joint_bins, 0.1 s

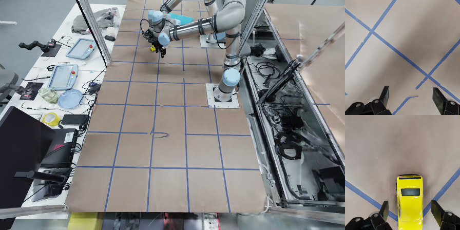R joints 93 -60 101 -132 -90 -35, 597 -207 28, 0 -1 -100, 62 -78 0, 74. L joints -107 -109 -96 -65 90 -55, 528 73 161, 0 0 -100, 61 -79 0, 75. Camera 436 1123 1016, -2 -48 -88, -100 -1 3

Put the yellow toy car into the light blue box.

128 128 128 128 128 128 206 128 128 128 128 128 128 217
